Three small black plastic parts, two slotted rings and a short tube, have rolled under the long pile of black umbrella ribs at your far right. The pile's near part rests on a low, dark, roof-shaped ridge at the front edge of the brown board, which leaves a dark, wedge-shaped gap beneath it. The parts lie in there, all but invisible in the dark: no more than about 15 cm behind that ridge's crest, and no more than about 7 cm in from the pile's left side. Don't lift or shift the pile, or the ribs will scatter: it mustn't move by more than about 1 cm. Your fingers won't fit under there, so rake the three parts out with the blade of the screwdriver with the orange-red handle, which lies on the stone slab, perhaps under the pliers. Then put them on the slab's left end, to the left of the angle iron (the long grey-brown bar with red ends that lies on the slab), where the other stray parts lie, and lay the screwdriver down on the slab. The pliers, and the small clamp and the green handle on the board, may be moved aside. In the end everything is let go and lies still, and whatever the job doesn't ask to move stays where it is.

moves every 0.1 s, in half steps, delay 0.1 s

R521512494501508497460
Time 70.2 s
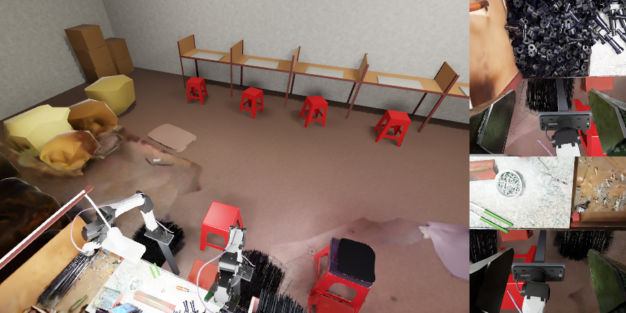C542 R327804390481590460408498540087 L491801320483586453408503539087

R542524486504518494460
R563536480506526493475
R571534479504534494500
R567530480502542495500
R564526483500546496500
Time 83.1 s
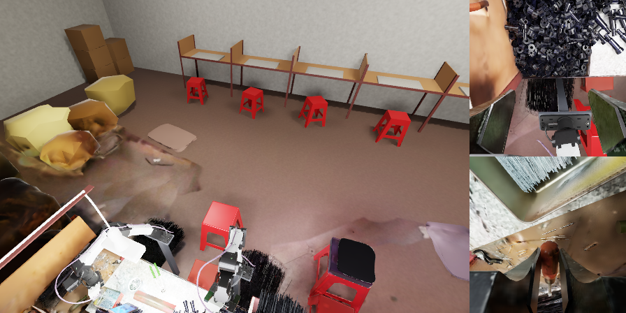C542 R290868367509599489427500431020 L491801320483586453408503539087

R467524493501456497490
R480526497501462497490
R483528496499468498490
R487524499499472498490
R487520499497478499490
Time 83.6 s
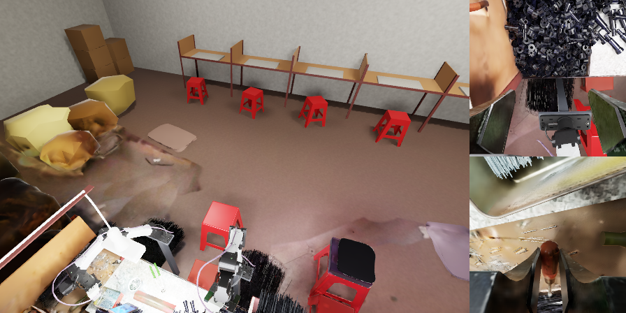C542 R286873365512599492439501421020 L491801320483586453408503539087

R487518499497480499490
R488520496496482500490
R488524496496482501490
R487526494496484501490
R487524494496484501490
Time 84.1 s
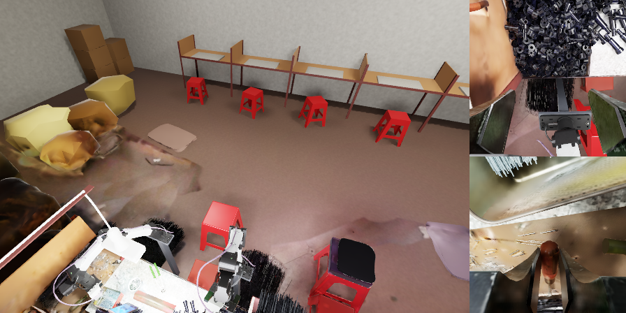C542 R286875365513599493442502418020 L491801320483586453408503539087

R487522494496486501490
R487518494494486502490
R487512494494488502490
R487512494494488502490
R490512495494488502490
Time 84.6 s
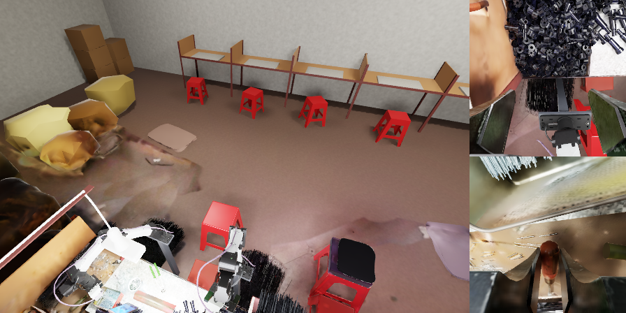C542 R285876365514599494443502418020 L491801320483586453408503539087

R490512495496488501490
R496510500498492501490
R499508498
R502504499
hold
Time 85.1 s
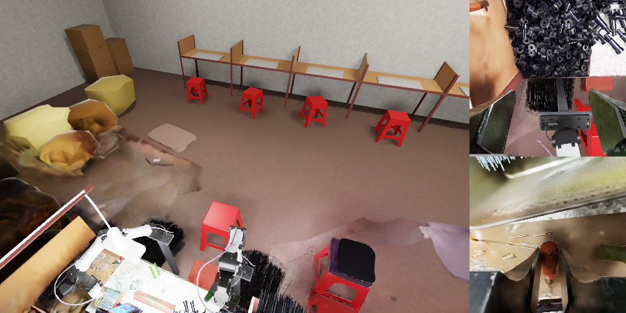C542 R284877365513599492447500415020 L491801320483586453408503539087

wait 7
R487502510
R468502517
R454502526
R443496531
R447496534503498501490
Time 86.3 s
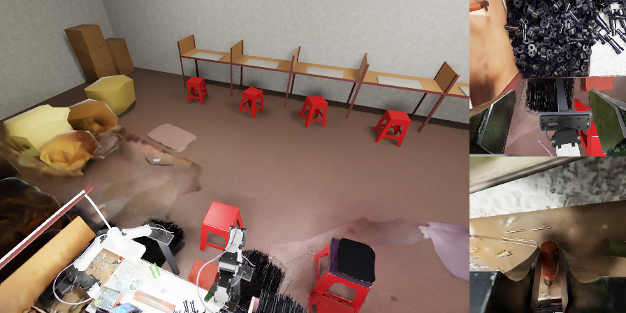C542 R278879367513599491446499416020 L491801320483586453408503539087

R451496534503496503490
R459496531505494502490
R463498532507494502490
R464498529507496502490
R476498527507496502490
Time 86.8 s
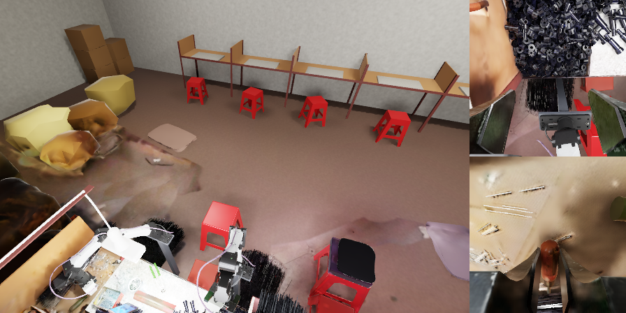C542 R270879371512599490446498416020 L491801320483586453408503539087

R482498526507496502490
R483498524509496501490
R482498524510498503490
R478498526510498503490
R479498528510498503490
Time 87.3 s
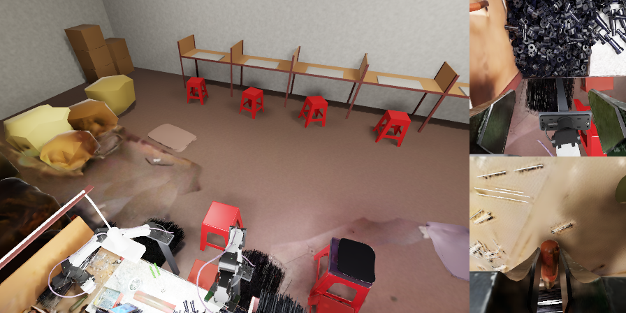C542 R267879373511599490447498415020 L491801320483586453408503539087

R477498528508498503490
R480498527508500503490
R483498524508500503490
R485498523508500503490
R485500523508500503490
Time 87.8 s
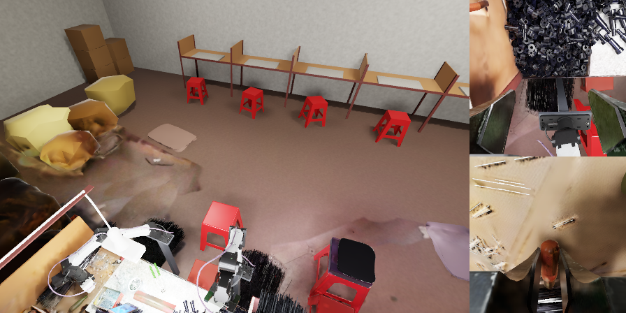C542 R266879373511599491448498415020 L491801320483586453408503539087

R485498521508500503490
R485498521508500503490
R488498520507500502490
R491498514507500502490
R495498510
R498498505
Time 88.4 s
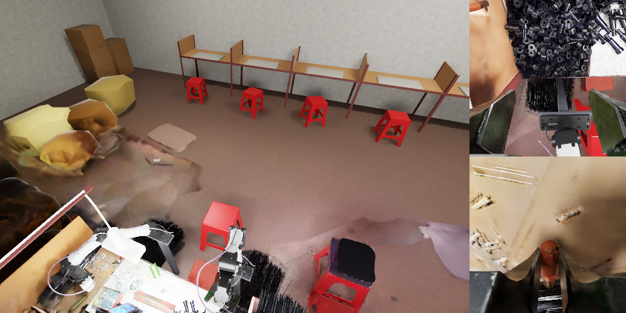C542 R265879375511599492448499415020 L491801320483586453408503539087

R500498504
R500498504
hold
hold
hold
hold
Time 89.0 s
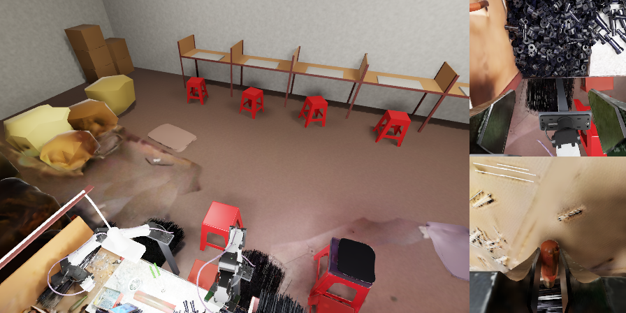C542 R264879376510599495448501415020 L491801320483586453408503539087

R502498495
R503498492
R503498492
R501494497488512492490
R499488503483524483490
R495488510483536483490
R497490510483540485490
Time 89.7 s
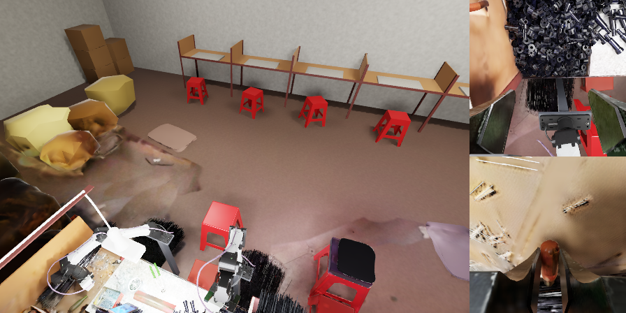C542 R263879379514599491441501419020 L491801320483586453408503539087

R500492511488536492490
R496494512490532497490
R496494512491530499490
R496492517491530499490
R492490518489530500490
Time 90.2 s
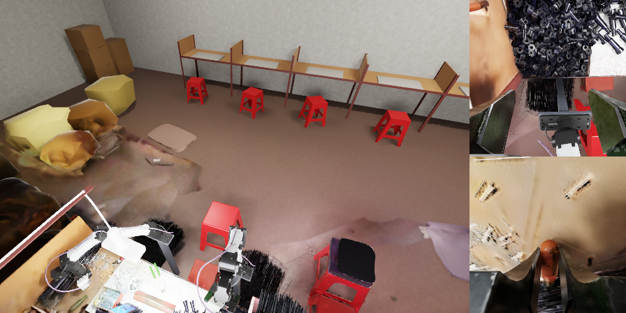C542 R264879383515598489428503431020 L491801320483586453408503539087

R488488520490530502490
R489488526489526504490
R489488528489522504490
R489488521490516506490
R487488516490514506490
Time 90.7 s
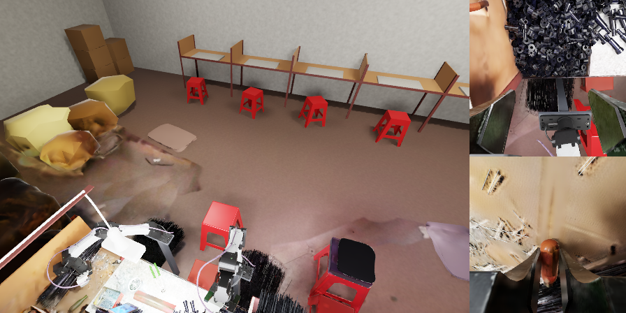C542 R264879389515598486419504441020 L491801320483586453408503539087

R486488514490512506490
R488488518491512506490
R487488522493512505490
R488488520493516505490
R489488515493522505490
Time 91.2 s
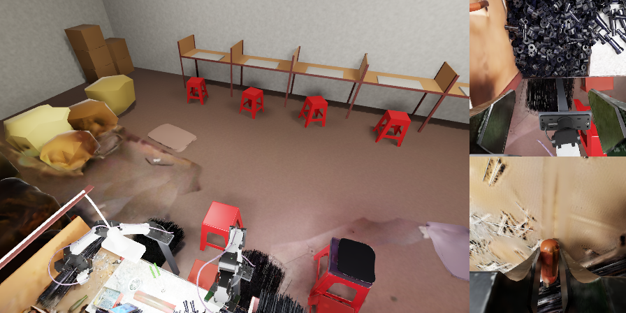C542 R264879393514598485417504445020 L491801320483586453408503539087

R489488511491524506490
R491488506492526507490
R492488501491520506490
R493488498491514506490
R493488494491508506490
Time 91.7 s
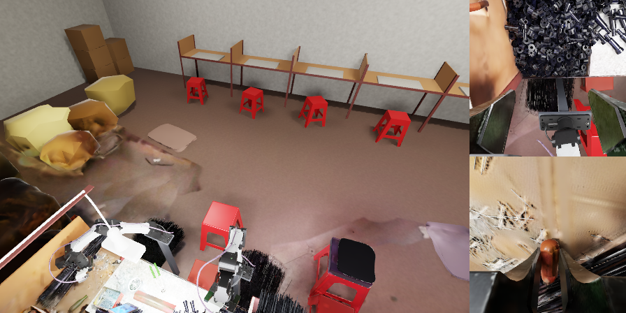C542 R263880396512598484411504455020 L491801320483586453408503539087

R494488491491506506490
R494488491491504506490
R494488491491504506490
R494488491491502506490
R494488491493502505490
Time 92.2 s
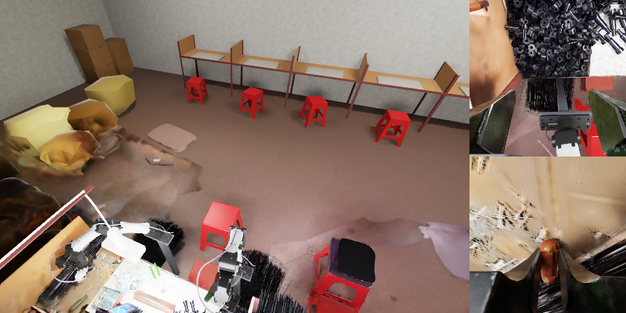C542 R263880396510598483410502457020 L491801320483586453408503539087

R496488489493500503490
R496488489494500502490
R498488490
R498488490
R498488490
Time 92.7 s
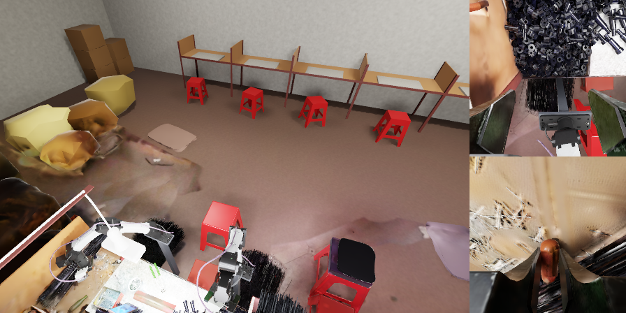C542 R263879396510598482409501458020 L491801320483586453408503539087

R499490492
R499492496
R499492496
R497494497
R497494499
R497494499
R497494499
R497494499
R497494499
R497494499
R497494499
R497494499
R497494499
R496494495496508500490
R494494490490518497490
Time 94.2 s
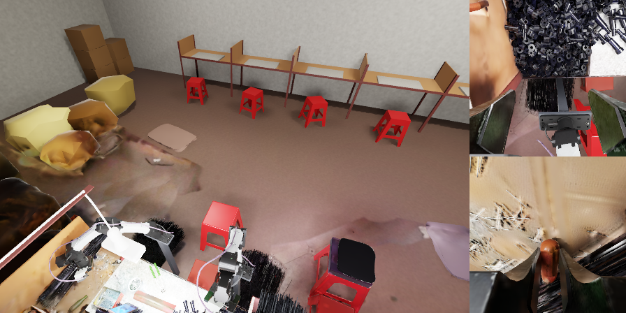C542 R263879395510597480409501458020 L491801320483586453408503539087

R492496484490526497490
R491498482493530498490
R491502482496532500490
R492506480498534501490
R492510480499534503490
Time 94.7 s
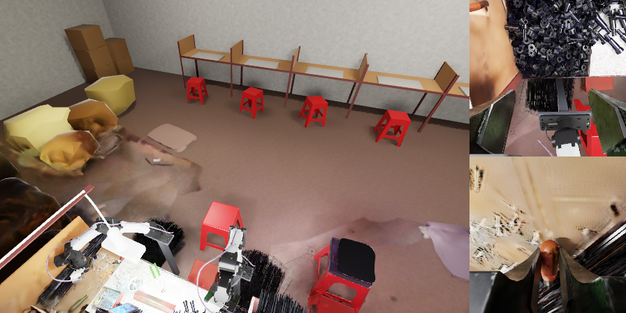C542 R263876392508597475404501473020 L491801320483586453408503539087

R493514481501536502490
R501518476501536502490
R507518474503536501490
R511518472503538501490
R515522477504538499490
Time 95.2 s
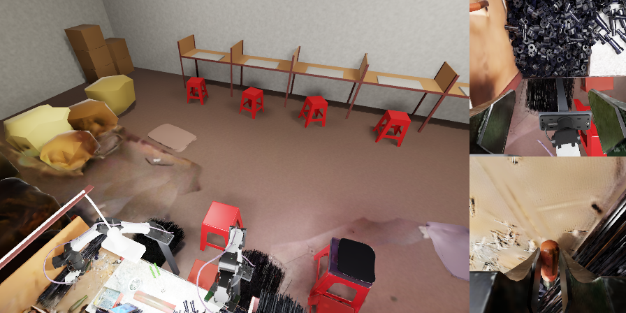C542 R262875388501596473400499493020 L491801320483586453408503539087

R519526482504538499490
R521532488506536498490
R524534491506534498490
R520532490506530498490
R517530493504524499490
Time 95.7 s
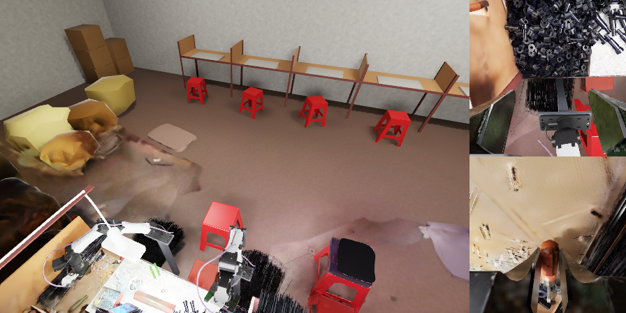C542 R266874384496596473401500512020 L491801320483586453408503539087

R514532492504526499490
R517532493506530498490
R518532491506532498490
R515532494506526500490
R513530499506518500490
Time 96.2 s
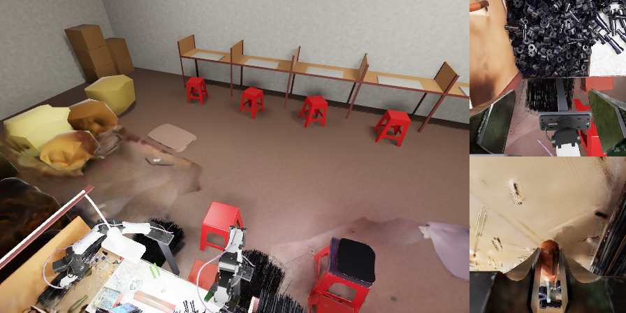C542 R268874382493596474403500526020 L491801320483586453408503539087

R508530503504512500490
R505530507504508500490
R505530507504506500490
R505532507504504500490
R504528505
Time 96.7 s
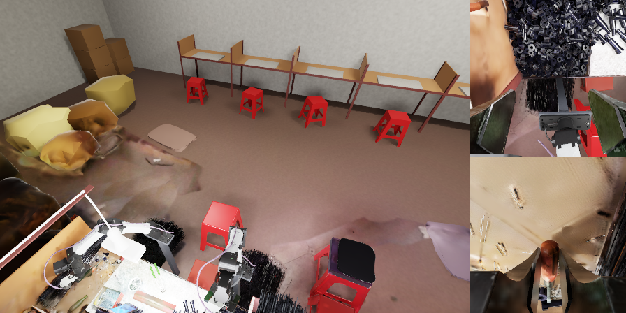C542 R269876382492597475405500530020 L491801320483586453408503539087

R503518501
R499510498
R502508499
R503508501
R505508502
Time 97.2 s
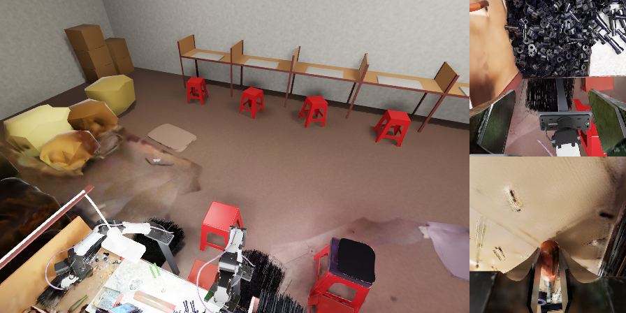C542 R268877382490597476405498531020 L491801320483586453408503539087

R505506502
R503506503
R503506501
R503506501
R503506501
R503506501
R503506501
R503506501
R503506501
R503504501
R503504501
R503504501
R504492494507494495490
R505480485511488496490
R504470473511474496490
R507466469509462496490
R506476478509454496490
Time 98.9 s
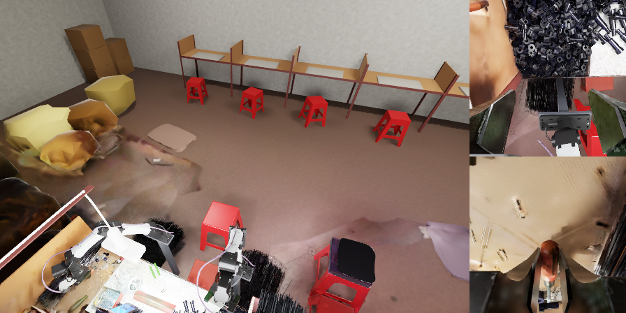C542 R267873376492597476403497522020 L491801320483586453408503539087

R502490489509450494490
R503504501509450494490
R505512507506450493490
R514520509503458492490
R515524505502468493490
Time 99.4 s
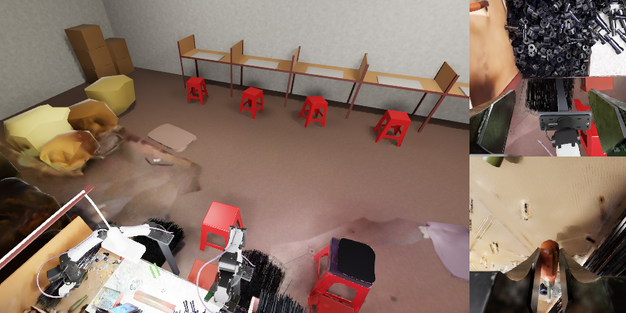C542 R266873375498598479400497495020 L491801320483586453408503539087

R512526504500480494490
R512532504502488493490
R523524504499492496490
R530516501497494497490
R532506500497496497490
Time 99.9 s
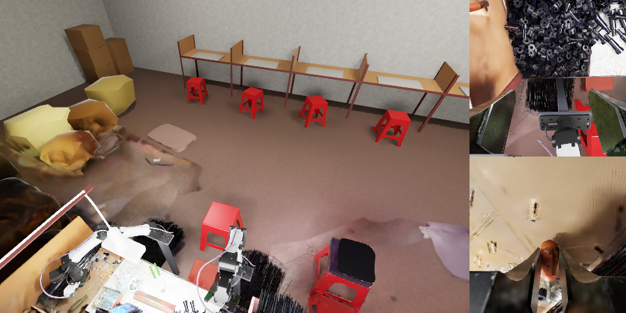C542 R269880377503598482401500488020 L491801320483586453408503539087

R527482492494496500490
R527482492494498500490
R528482494494498500490
R528482494494500500490
R523482493494500500490
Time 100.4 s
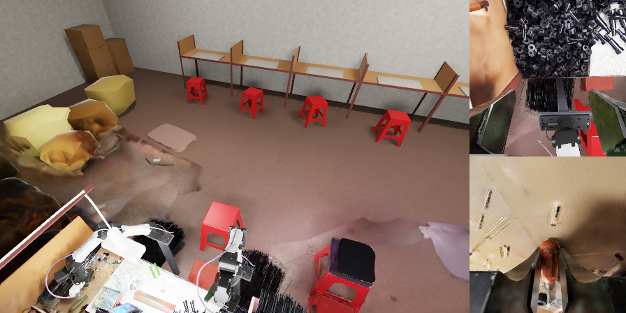C542 R273880377502598482401499485020 L491801320483586453408503539087

R523482493493502498490
R524482495495502498490
R519482495495502498490
R517482493
R512482493495502498490
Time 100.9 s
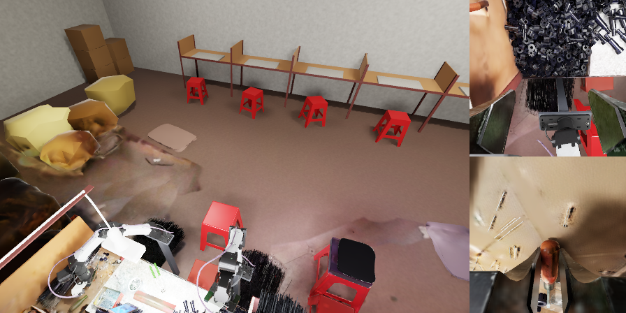C542 R275880378502598481401499485020 L491801320483586453408503539087

R512482493495502498490
R512482493
R512482493
R510482492
R504482494
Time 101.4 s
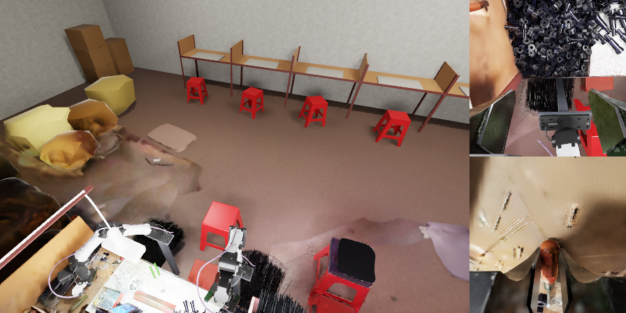C542 R277880377503598481401500486020 L491801320483586453408503539087

R499482496
R496484500
R496488501
R497492503
R497496503
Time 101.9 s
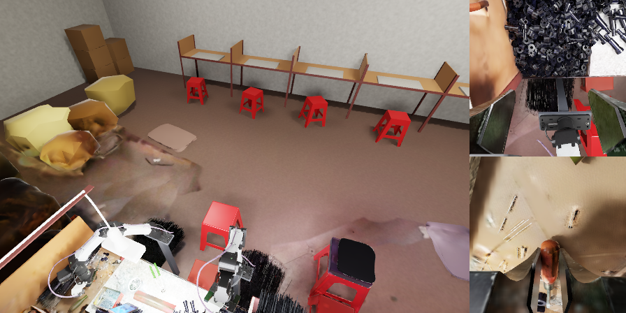C542 R277878376503598479401500486020 L491801320483586453408503539087

R497498503
R497498503
R497500503
R496498501
R496498500
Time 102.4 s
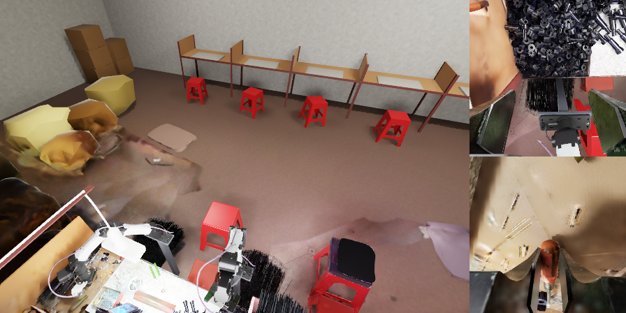C542 R277877376503598479401500486020 L491801320483586453408503539087

hold
R496498500
R496498500
R496500500
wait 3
R496474500
R495448498
R503430501501508502490
R518426508502516499490
R542446520503532497490
R551460521505544496490
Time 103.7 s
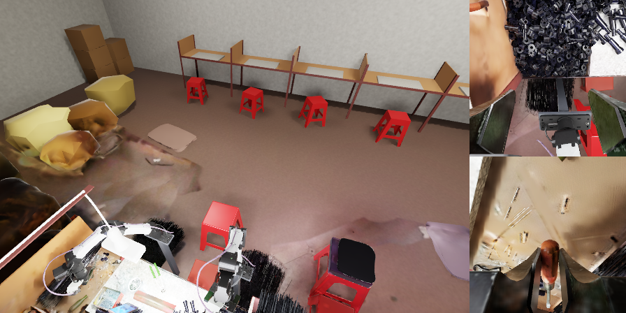C542 R277865376500597477400498491020 L491801320483586453408503539087

R562480521506552498490
R564496516506554498490
R544508509504542499490
R527506502501540502490
R517506500500538504490
